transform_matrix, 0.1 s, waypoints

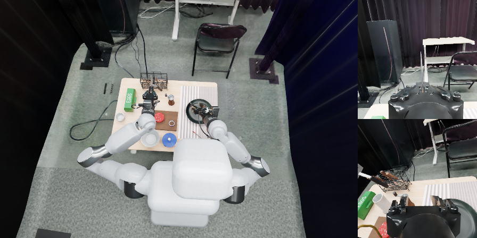R 496 -57 275, 74 37 -56, 22 -92 -31, 53. L 589 224 313, 96 4 -29, 3 -100 -4, 2. Camera -21 28 1351, 35 1 -94, 5 -100 1
right matrix: 0.630 0.223 0.744 0.496 -0.109 -0.923 0.369 -0.057 0.769 -0.314 -0.557 0.275; gripper: 0.053
left matrix: 0.288 0.033 0.957 0.589 -0.031 -0.999 0.044 0.224 0.957 -0.042 -0.286 0.313; gripper: 0.002

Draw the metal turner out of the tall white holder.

right matrix: 0.661 0.221 0.717 0.510 -0.097 -0.923 0.373 -0.014 0.744 -0.316 -0.589 0.305; gripper: 0.046
left matrix: 0.165 0.053 0.985 0.584 -0.036 -0.998 0.059 0.171 0.986 -0.046 -0.162 0.311; gripper: 0.000
